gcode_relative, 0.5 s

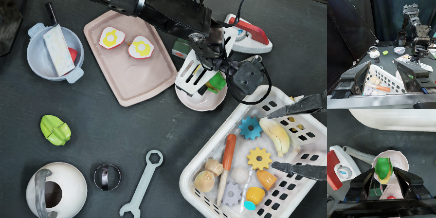R -35 67 45, 9 26 -96, 94 -34 -1, 52. L 83 179 251, 31 -95 -10, -95 -30 -8, 62. Camera 161 27 756, -14 -4 -99, -30 95 0

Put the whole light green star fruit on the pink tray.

T1 G91 G1 X-0.3 Y-1.0 Z-0.9 A-0.2 B0.1 C0.0 S62.2
